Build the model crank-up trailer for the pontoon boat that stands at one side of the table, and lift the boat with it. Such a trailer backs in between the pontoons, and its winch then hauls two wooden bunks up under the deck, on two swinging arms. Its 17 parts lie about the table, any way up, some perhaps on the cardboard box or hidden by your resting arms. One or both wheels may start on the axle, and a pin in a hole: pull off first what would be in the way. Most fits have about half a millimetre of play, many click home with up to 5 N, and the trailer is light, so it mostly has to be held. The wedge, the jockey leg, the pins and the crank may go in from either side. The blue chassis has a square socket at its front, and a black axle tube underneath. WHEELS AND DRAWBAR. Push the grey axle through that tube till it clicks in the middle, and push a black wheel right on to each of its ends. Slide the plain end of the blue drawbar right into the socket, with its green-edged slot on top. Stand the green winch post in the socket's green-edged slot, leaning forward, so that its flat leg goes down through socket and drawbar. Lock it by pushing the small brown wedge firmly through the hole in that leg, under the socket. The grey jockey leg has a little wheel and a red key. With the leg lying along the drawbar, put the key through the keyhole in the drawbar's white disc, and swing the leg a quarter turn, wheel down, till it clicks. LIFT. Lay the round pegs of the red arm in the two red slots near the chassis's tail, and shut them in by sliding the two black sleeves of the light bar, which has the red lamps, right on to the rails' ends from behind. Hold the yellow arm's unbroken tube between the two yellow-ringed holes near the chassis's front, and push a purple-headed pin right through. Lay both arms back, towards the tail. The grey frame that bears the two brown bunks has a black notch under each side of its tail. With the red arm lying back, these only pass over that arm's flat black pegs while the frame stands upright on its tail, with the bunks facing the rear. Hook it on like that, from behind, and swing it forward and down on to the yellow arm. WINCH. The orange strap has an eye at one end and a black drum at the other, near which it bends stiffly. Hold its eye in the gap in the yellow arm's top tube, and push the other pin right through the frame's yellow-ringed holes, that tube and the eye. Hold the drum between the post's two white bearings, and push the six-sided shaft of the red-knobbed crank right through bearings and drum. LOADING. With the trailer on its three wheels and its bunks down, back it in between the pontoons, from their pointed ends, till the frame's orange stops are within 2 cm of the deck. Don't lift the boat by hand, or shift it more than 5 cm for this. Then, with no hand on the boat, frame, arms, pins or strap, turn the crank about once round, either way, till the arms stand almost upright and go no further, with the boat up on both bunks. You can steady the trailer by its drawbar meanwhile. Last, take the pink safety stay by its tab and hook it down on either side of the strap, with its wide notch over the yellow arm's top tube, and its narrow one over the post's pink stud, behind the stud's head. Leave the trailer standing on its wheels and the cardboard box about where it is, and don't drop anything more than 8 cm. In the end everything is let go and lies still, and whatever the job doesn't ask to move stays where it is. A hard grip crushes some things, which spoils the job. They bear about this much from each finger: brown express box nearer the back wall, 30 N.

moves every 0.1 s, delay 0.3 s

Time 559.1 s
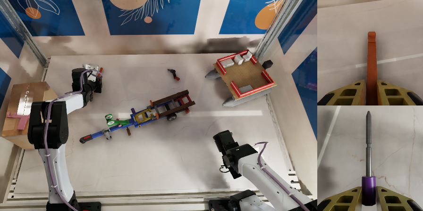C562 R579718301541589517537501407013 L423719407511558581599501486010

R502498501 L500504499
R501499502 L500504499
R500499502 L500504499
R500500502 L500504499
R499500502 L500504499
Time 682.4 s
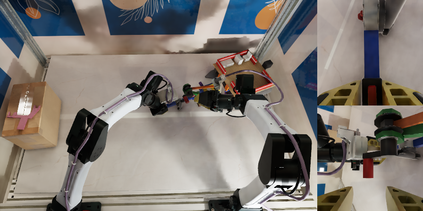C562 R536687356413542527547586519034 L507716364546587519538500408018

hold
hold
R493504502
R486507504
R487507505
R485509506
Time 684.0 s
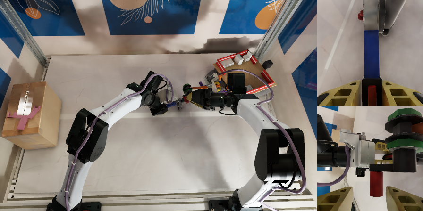C562 R528687358411538524543588519034 L507716364547586519538500408018

R498511502501503497500
R498510502501503497500
R498510501501502497500
R498510501501502497500
R499508500501502497500
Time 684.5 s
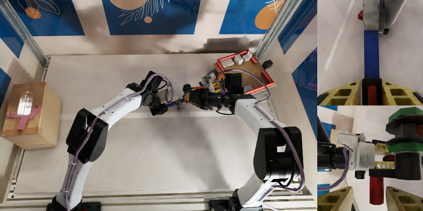C562 R527688358411539524543588518034 L507716364547586519538500408018

R500506501
R500502501
hold
hold
hold
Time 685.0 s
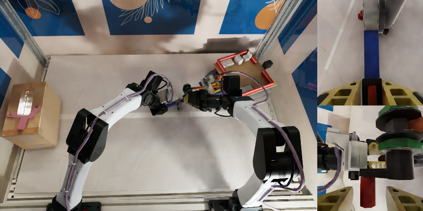C562 R526691358413541526546587518034 L507716364547586519538500408018

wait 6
R500497499
R499496498500499501500
R499496498
R499496499
R499496499
R499496498
R499496498
R499496499
R499496499
R499496499
R500496499
R500496499
R500496500
R500496501
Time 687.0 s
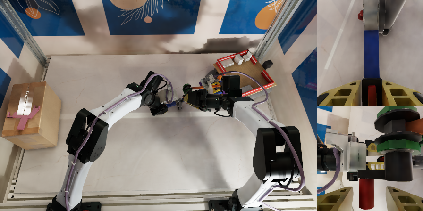C562 R526692358413541526547587518034 L507716364547586519538500408018

R500496501
R500496502
R500497502
R500498502
R500499502
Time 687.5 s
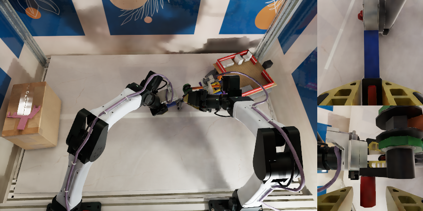C562 R526691358412541525546587517034 L507716364547586519538500408018

hold
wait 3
R500500500500500500465 L499501500500500500490
R500500500500500500465
R500500500500500500486
R500500500500500500486
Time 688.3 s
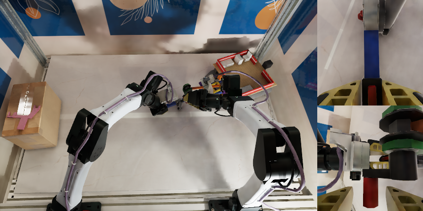C562 R526691358412541526546587518024 L507716364547586519538500408018

R500500500500500500486
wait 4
R503497501501500497490
R506494503502501495490
R507493503503501493490
R508494502504501492490
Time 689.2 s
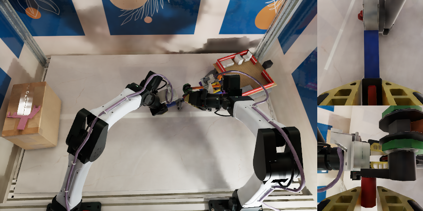C562 R526690358412541526546587518014 L507716364547586519538500408018

R508494502505501491490
R508494503505501490490
R508494504505501490490
R508494504505501490490
R509494504506502490490
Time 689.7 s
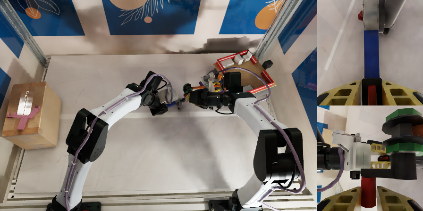C562 R527689359415546526551584520014 L507716364547586519538500408018

R509494504506502489490
R510494505506502489490
R510494506506502489490
R510495505506502489490
R511495506507502488490
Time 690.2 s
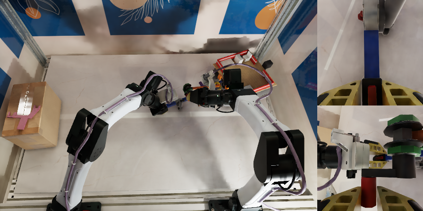C562 R528688359419552526558578523014 L507716364547586519538500408018

R511495506507503488490
R512495507507503488490
R512496507507503488490
R513496508507503488490
R514496508507503488490
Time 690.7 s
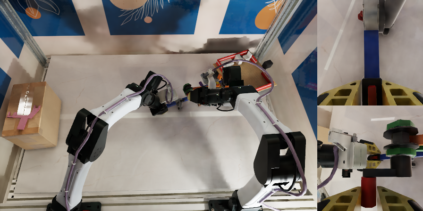C562 R530687359424559528565571527014 L507716364547586519538500408018

R514496509507503488490
R515497509508503487490
R516497510508503487490
R517498510508504487490
R517498511508504486490
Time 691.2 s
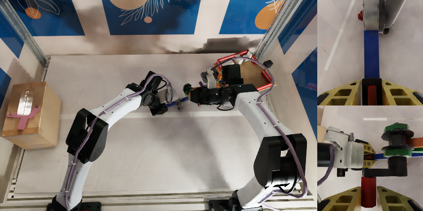C562 R531687359429564529571564530014 L507716364547586519538500408018

R518498511508504486490
R519499512508504486490
R520500512509504486490
R520500513509504485490
R520501513509504485490
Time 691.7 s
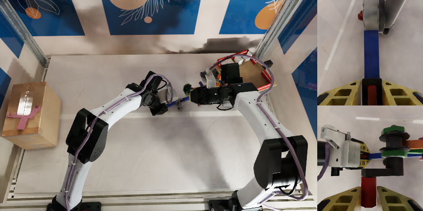C562 R531686359435569531576557533014 L507716364547586519538500408018

R521502514509504485490
R525504516509505484490
R529507518509505484490
R532513519508505485490
R534519520507505486490
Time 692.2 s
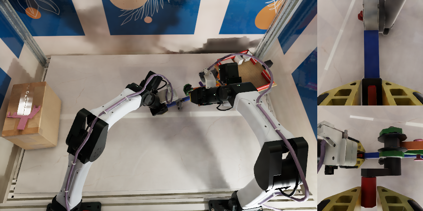C562 R532686359440572533579549536014 L507716364547586519538500408018

R535525520507506487490
R535531520506506488490
R530538519505506488490
R525545517504506488490
R522550516504506488490
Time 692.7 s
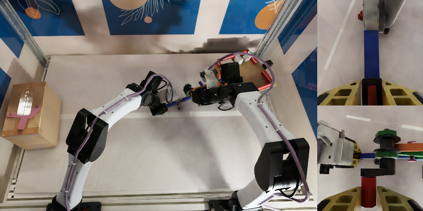C562 R534686360442573535580546539014 L507716364547586519539499408018

R519554515503506487490
R514557513502507487490
R509559512501507486490
R507559511501508485490
R509556512501509484490
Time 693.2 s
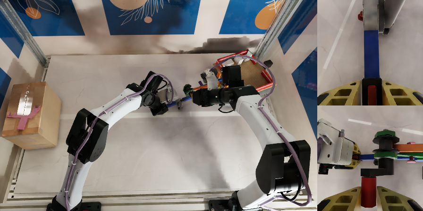C562 R534687360440570538579546541014 L507716364547586519540499408018

R515546515502509485490
R515533514502509488490
R511525512502509490490
R509523510501509491490
R510522510501509492490
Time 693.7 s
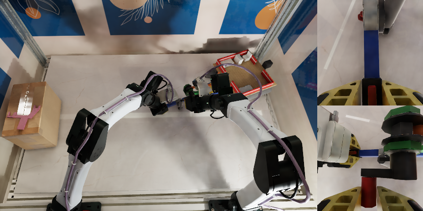C562 R529696358442573537580543542014 L507716364547586519539499408018

R506518508501507493490
R503515506501506493490
R504514506501506494490
R505514506501505494490
R506514505501505495490
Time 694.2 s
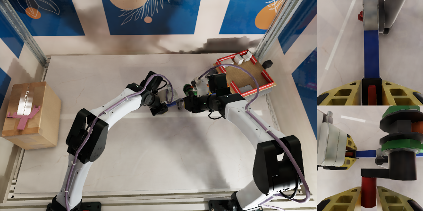C562 R528697358446575539583540539014 L507716364547586520538500408018

R507513505501504495490
R507513505501504496490
R507513505501504496490
R506513505501504496490
R505511504501503497490
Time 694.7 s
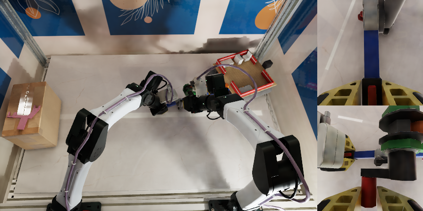C562 R528697358448576540584538538014 L507716364547586519538500407018

R504508503500502498490
R504507503
R503505502
R503505502
R502504502
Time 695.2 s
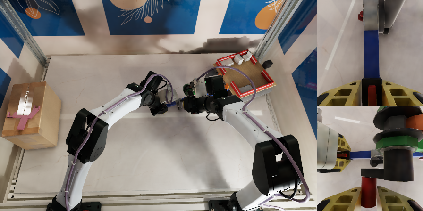C562 R528699359450576542586535537014 L507716364547586519538500407018

R501503501
hold
R498498499
R495495498
R494491497
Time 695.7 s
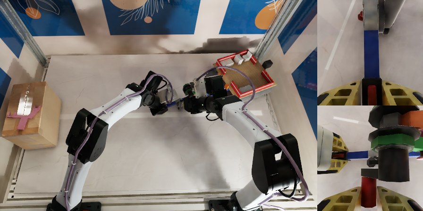C562 R529700359452577542587535536014 L507716364547586519538500407018

R494488497
R493484497
R493480496
R493480496
R493481496
R493482496
R493482496
R493482496
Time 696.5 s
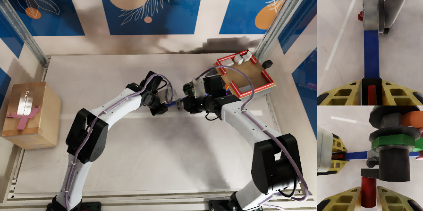C562 R529700359454578543588533535014 L507716364547586519538500407018

R493482496
R494484496
R496487497
R497488498
R497489498
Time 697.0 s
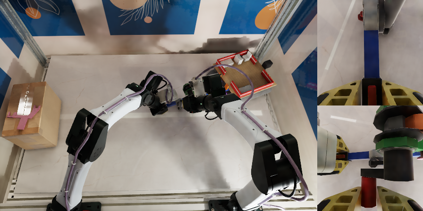C562 R528699359454578542588533534014 L507716364547586519538500407018

R497490498
R498493499
R498496500
hold
hold
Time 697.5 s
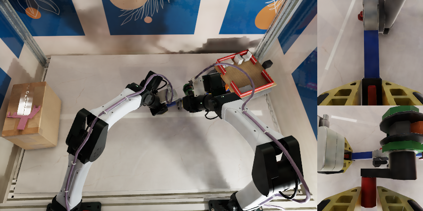C562 R527696359453578542587533535014 L507716364547586519538500407018

hold
R499497500
R499495500
R499493500
R499492500
R500491500
R501490500
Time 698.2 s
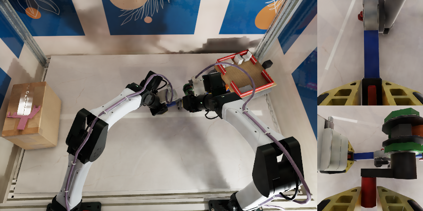C562 R527695359453578542587534535014 L507716364547586519538500407018

R502490501
R504490502
R504492502
R502494501
R501495501
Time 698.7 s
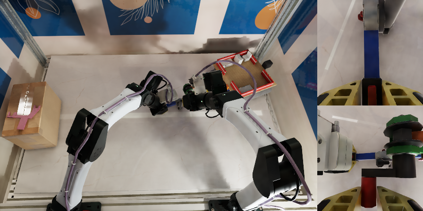C562 R527693358453578541587534535014 L507716364547586519538500407018

R501496501
R502496501
R501496501
R501496501
R501497501
R500497501
R500498501
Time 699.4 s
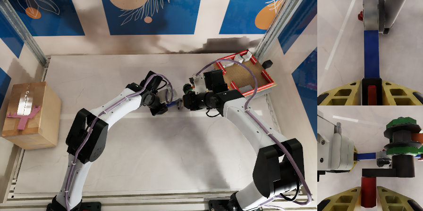C562 R527692358452578541587535535014 L507716364547586519538500407018

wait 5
R501496501
R503493502502501500490
R504491503
R506490503
R507491504
R508492504
